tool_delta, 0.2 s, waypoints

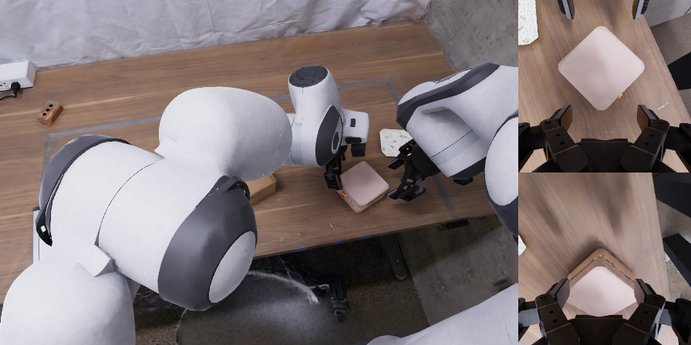R 325 805 435, -34 94 6, -18 0 -98, 74. L 196 803 457, 34 94 -6, -19 0 -98, 74. Camera 897, 0 87 49, 100 0 0

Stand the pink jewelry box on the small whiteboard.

R511493525500501500500 L493494527500500500500
